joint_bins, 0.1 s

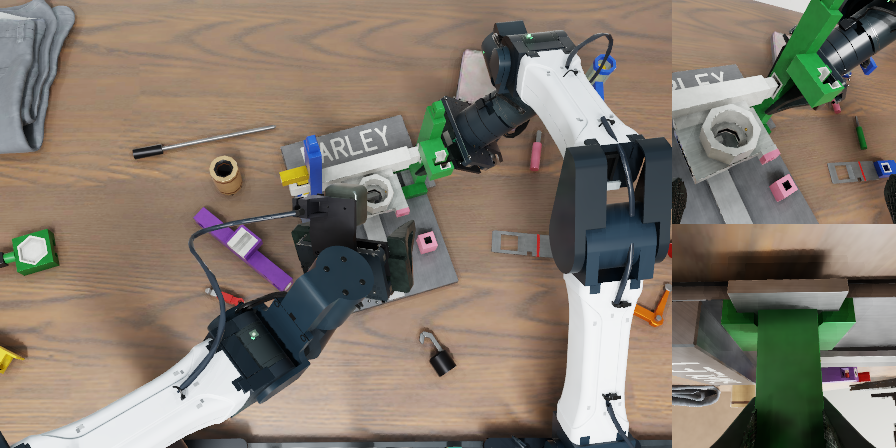R joints 7 139 110 -72 -45 76, 412 -85 66, -20 68 -70, -96 -28 0, 26. L joints -53 70 36 4 -19 -38, 272 -8 193, 77 -44 -46, -26 -87 41, 90. Camera 22 38 925, 33 0 -95, 0 -100 0

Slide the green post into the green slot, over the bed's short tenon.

129 127 127 130 128 130 1 128 128 128 128 128 128 255
